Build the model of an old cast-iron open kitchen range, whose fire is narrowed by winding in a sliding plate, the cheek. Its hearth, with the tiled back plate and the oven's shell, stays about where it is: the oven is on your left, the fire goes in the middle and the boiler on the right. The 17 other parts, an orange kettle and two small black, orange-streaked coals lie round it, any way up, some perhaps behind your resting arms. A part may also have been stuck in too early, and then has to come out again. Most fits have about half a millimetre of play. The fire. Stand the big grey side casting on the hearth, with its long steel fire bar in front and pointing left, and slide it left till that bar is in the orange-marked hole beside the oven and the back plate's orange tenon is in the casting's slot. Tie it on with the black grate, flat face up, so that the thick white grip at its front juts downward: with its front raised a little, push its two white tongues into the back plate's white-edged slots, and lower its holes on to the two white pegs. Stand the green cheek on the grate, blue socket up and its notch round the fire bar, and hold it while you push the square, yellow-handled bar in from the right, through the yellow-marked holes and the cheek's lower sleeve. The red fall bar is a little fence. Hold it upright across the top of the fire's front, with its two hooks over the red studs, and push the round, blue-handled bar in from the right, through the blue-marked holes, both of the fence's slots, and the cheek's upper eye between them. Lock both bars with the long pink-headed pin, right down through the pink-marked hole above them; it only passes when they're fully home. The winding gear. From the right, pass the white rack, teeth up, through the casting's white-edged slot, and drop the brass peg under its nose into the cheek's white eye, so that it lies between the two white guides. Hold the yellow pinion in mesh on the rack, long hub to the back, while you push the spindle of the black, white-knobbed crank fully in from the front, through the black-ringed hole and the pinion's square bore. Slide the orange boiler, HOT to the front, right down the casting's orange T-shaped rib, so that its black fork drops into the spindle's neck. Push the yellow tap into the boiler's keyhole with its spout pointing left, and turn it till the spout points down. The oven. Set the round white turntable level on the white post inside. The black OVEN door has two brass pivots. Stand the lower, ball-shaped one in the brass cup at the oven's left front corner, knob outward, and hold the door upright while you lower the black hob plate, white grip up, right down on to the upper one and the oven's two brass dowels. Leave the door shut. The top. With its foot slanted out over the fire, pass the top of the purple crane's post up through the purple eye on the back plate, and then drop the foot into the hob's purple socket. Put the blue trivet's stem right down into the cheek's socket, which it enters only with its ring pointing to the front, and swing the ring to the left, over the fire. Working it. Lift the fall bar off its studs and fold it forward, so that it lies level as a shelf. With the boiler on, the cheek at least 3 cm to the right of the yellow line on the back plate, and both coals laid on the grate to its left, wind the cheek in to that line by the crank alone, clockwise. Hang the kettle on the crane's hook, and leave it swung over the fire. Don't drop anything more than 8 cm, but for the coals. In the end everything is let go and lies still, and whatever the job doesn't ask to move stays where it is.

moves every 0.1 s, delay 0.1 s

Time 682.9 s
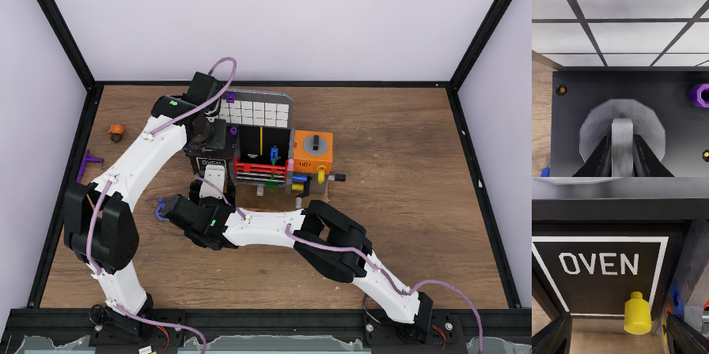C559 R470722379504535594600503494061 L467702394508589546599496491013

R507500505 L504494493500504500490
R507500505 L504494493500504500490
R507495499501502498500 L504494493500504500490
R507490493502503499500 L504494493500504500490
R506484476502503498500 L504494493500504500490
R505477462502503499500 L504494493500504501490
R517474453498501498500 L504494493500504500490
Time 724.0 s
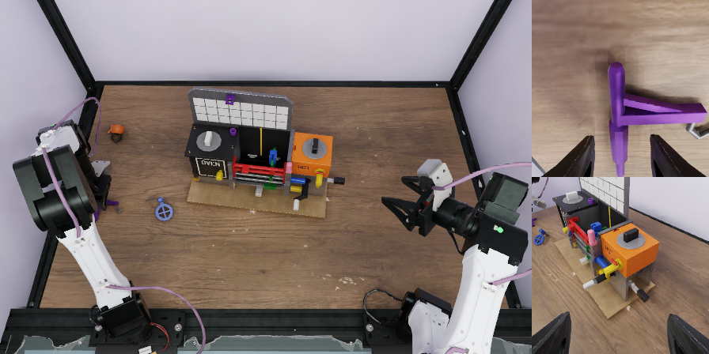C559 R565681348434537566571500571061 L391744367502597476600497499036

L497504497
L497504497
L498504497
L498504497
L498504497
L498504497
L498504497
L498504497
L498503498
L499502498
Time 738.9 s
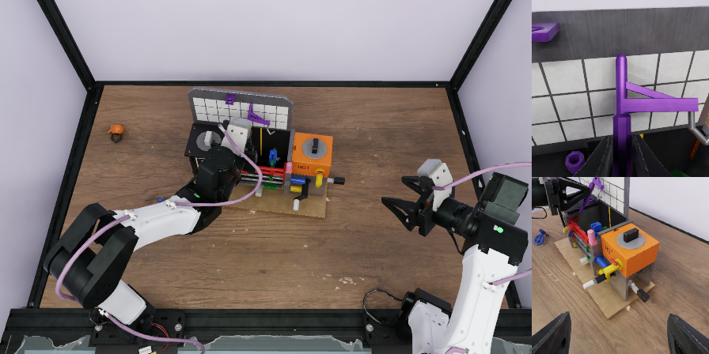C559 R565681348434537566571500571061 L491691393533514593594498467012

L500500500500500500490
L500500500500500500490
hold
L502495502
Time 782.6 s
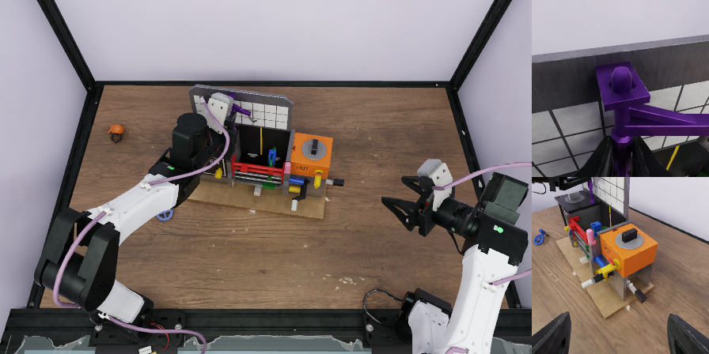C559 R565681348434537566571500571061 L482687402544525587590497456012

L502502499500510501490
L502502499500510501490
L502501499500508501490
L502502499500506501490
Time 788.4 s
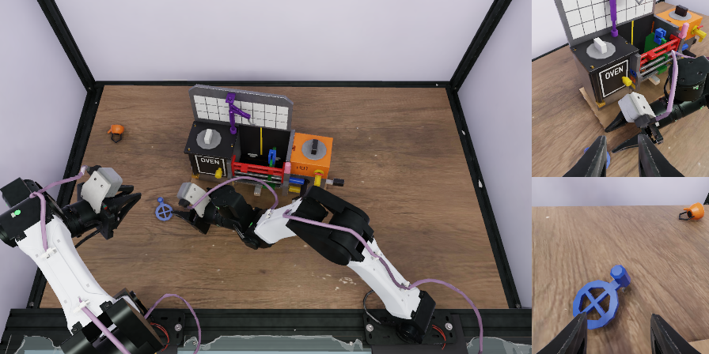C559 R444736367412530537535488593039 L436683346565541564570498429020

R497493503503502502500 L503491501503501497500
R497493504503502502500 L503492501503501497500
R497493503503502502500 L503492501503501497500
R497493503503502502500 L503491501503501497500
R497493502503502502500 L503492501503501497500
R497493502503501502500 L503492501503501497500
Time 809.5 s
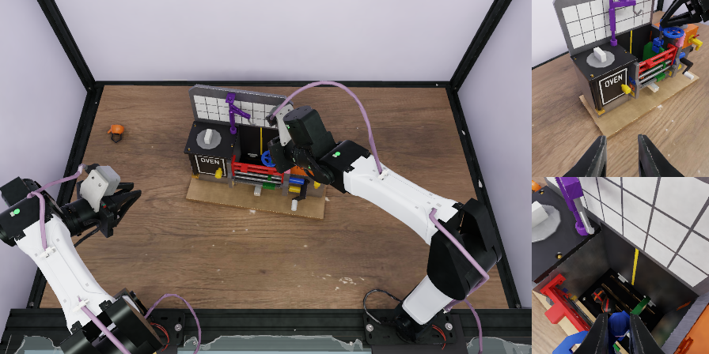C559 R505695385456564564583502555012 L436681347567537564570498428020

R498499501
R498500501
hold
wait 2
R498503500
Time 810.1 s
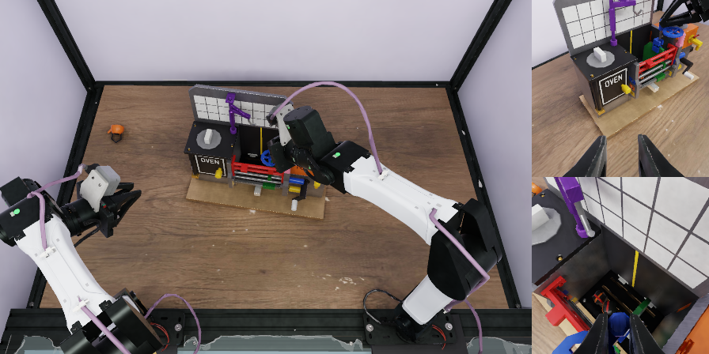C559 R505695386456563564583503555012 L436681347567537564570498428020

R498505500
R497507499
R497508500
R496508500
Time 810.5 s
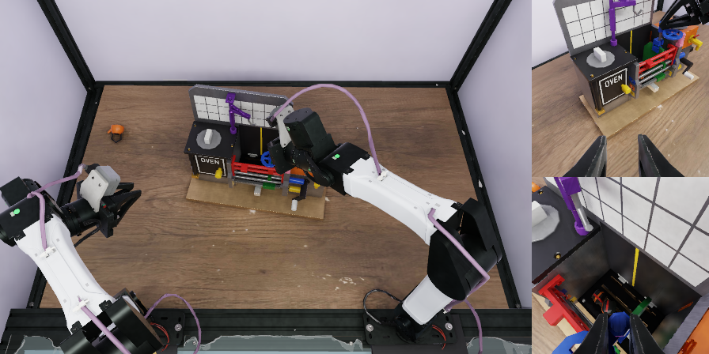C559 R505696386456563564584503555012 L436681347567537564570498428020

R496510500
R496510500
R496512500
R496510500
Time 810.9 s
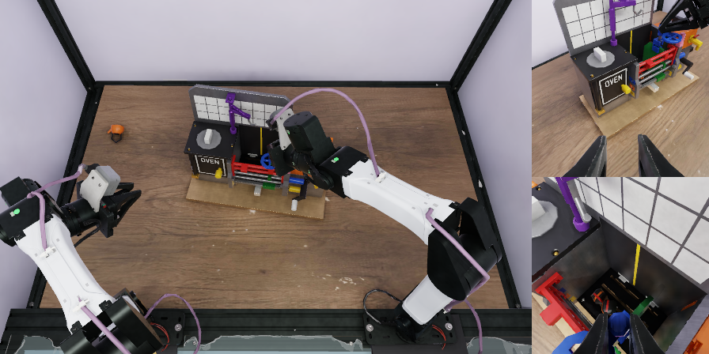C559 R505698385455562564583503555012 L436681347567537564570498428020

R495510500499499499490
R495511500
R495512500
R495514500
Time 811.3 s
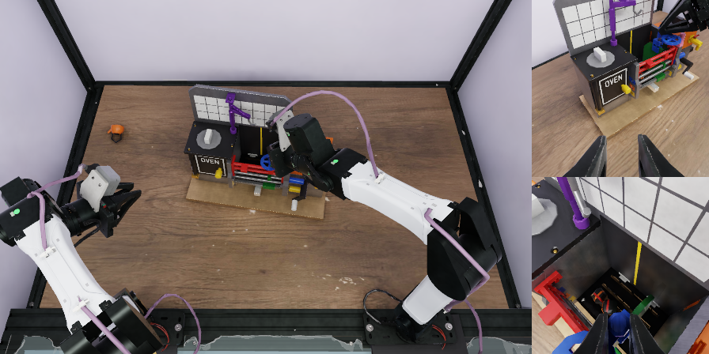C559 R505699385455562565583503555012 L436681347567537564570498428020

R496516500
R496518499
R498515500499499499490
R500511501500500499490
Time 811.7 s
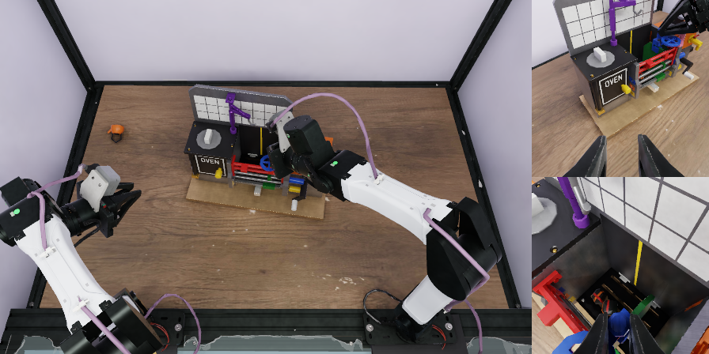C559 R504700385455561565583503555012 L436681347567537564570498428020

R500509501
R500508501
R500507501
R500507501
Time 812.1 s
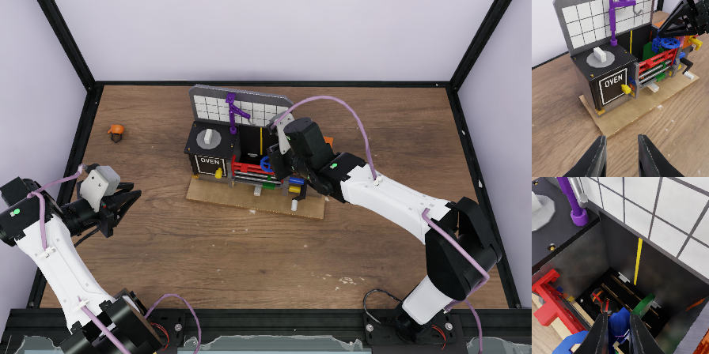C559 R504701385455561565583503555012 L436681347567537564570499428020

R500507501
R500507501
R500507501
R500506500
R500506500
R500506500
R500506500
R500506500
R500506500
R500506500
R500506500
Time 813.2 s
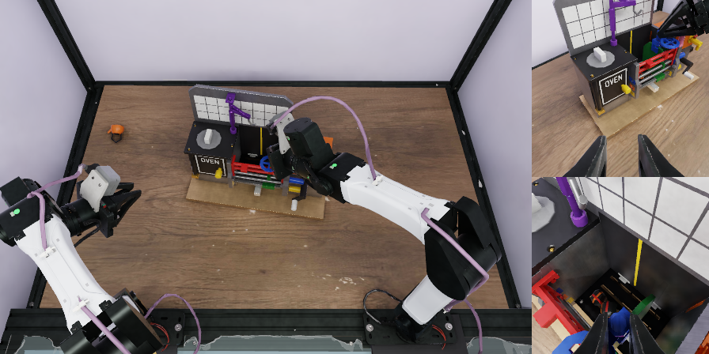C559 R504701386455560566584503555012 L436681347567537564570499428020

R500506500
R500500500500500500490
hold
hold
hold
hold
R501500500498500499490
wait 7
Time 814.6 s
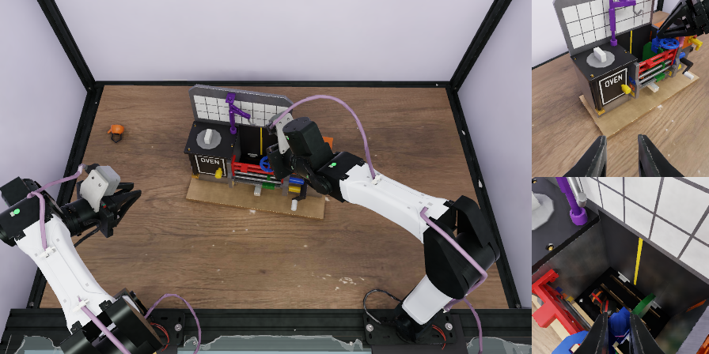C559 R504701386455561565583503555012 L436681347567537564570499428020

R500499498
R500499499
R501499499
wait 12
R501495500501512500490
R501491501501525501490
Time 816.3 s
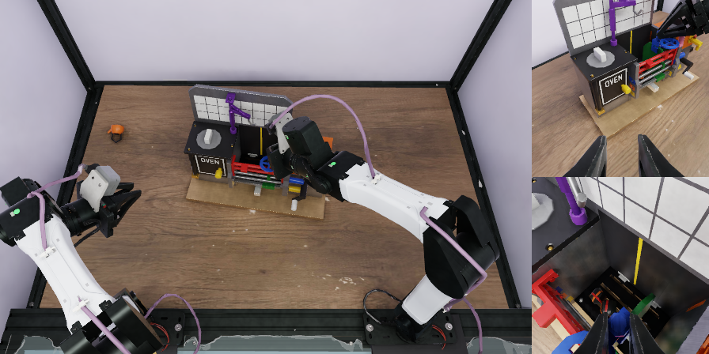C559 R504701386455562565584503555012 L436681347567537564570499428020

R502491502501535501490
R501491504502540502490
R502491505503543504490
R503491505504544505490
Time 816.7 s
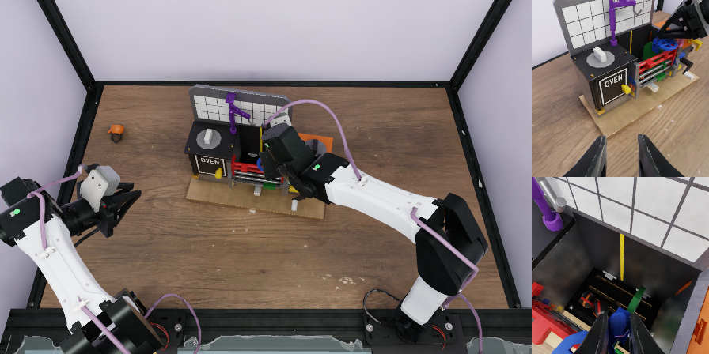C559 R504701385477563574595499530012 L436681347567537564570499428020

R503491504505544505490
R504491503505544505490
R505492502506544504490
R505492502507544504490
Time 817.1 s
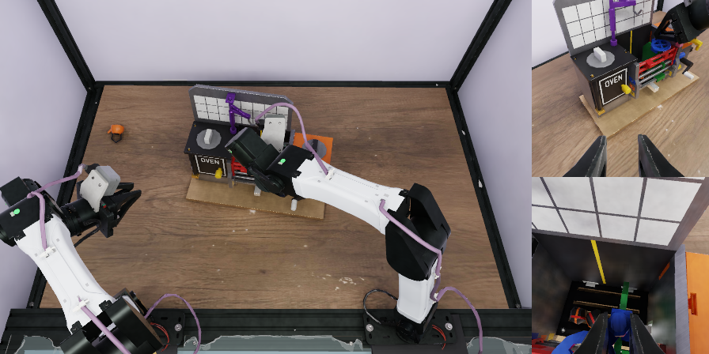C559 R504701386508564577600497492012 L436681347567537564570499428020

R506496502507543505490
R506500502506543506490
R506500502507532506490
R505500501507521506490
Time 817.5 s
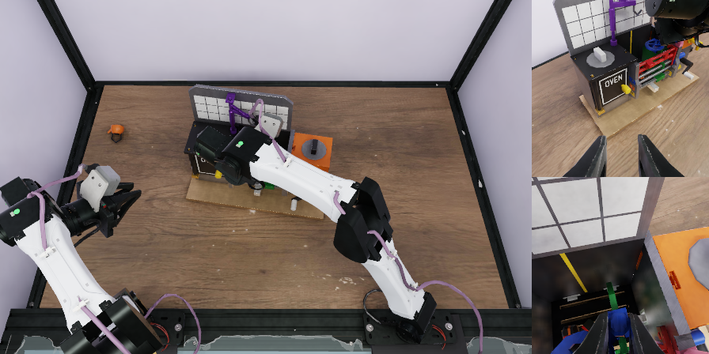C559 R504701386537564568590494456012 L436681347567537564570499428020

R504500502508511506490
R502500502506506504490
R500500504505504502490
R500500504505503501490
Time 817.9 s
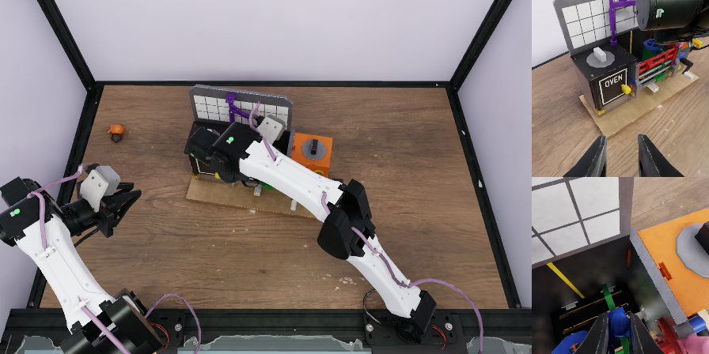C559 R504701385542563565584500446012 L436681347567537564570499428020

R499499504505502501490
R499499504504502501490
R499500504504501500490
R499499504504501500490
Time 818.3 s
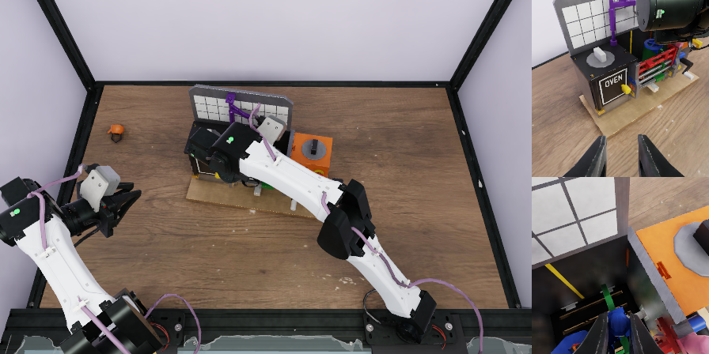C559 R505701385542563565583501445012 L436681347567537564570499428020

R499499504504501500490
R499500505504501500490
R499500505504501500490
R499500504504501500490
R499500504504501500490
R499500504504501500490
R499499504504501500490
R499500504504501500490
R499499504504501500490
R499499504504501500490
R500499504504501500490
R500500504504501500490
R500500505504501500490
R500500504504501500490
R499500504503501500490
R499499503503501500490
R500495503505501499514
R501491503506500499508
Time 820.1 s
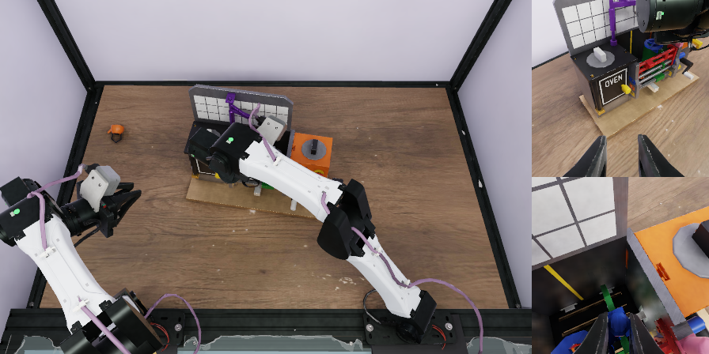C559 R505701385543563565583501445012 L436681347567537564570499428020

R502494504505500496506
R503498504503500494500
R499494503503499496500
R496491503502498497500
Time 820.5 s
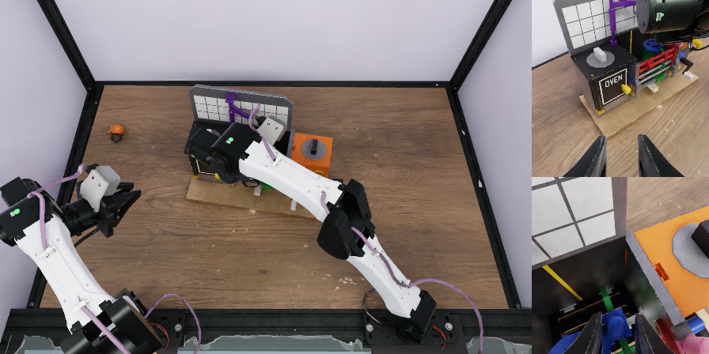C559 R505701385543562565583500444019 L436681347567537564570499428020

R485472495501492506500
R475454487500487514500
R479462482496482512500
R484467481495480510500
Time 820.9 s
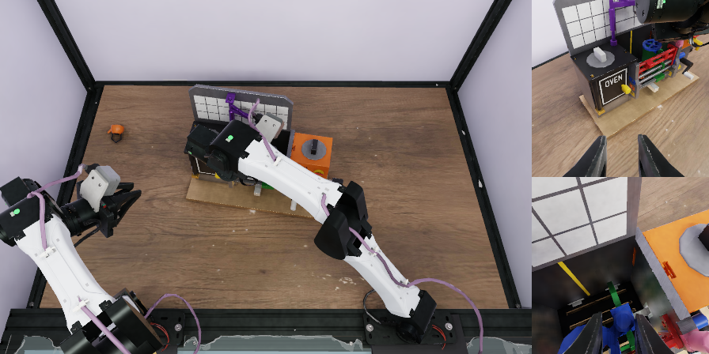C559 R502699384538565565586502448019 L436681347567537564570499428020

R495475484494477506487
R498484490494476504487
R497493491493471502493
R496496491492467501500
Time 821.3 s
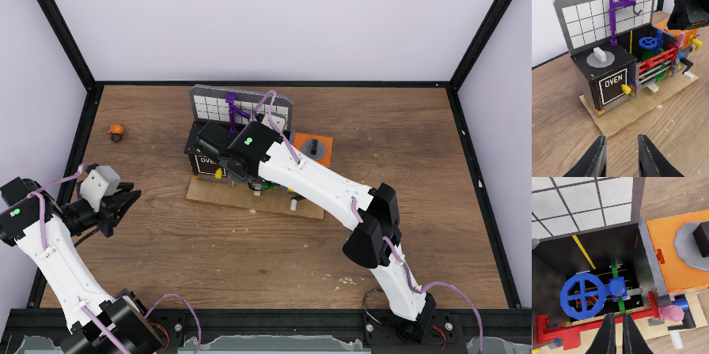C559 R502693377523573564594500466003 L436681347567537564570499428020

R498494491491463501500
R497490491491461503500
R496489490491460503500
R495491488491459502500
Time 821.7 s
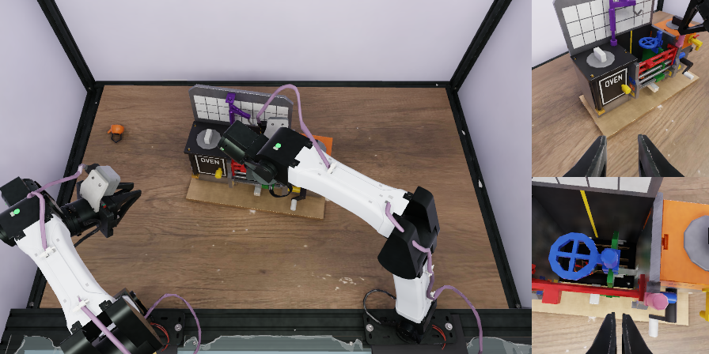C559 R506695372505581558600496497003 L436681347567537564570499428020

R491504495493465501500
R489516502494471501500
R487521509497481501500
R486521514500488503500
